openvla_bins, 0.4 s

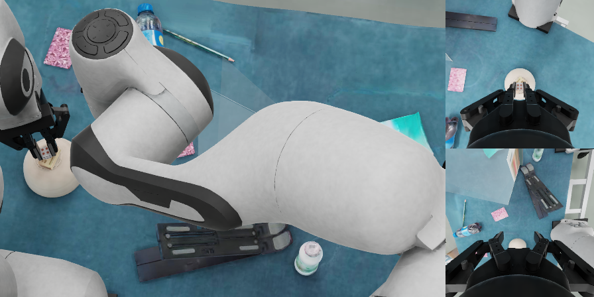R -133 -7 1057, -1 36 93, -18 92 -36, 72. L -312 -1 1203, 9 60 79, -95 30 -13, 16. Camera 1219, 0 -36 -93

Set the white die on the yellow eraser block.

129 129 127 128 129 128 216 127 127 129 128 128 128 1
